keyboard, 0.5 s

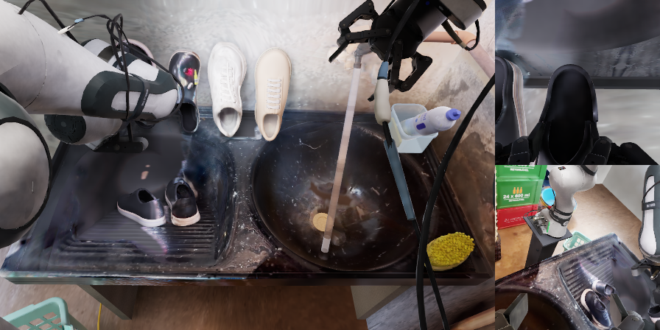R 176 334 434, -67 62 -41, -71 -38 59, 89. L -273 579 642, 3 60 80, -100 1 3, 54. Camera 707, 2 79 61, 100 -2 0

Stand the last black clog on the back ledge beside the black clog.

R> x1 L> w1 x40
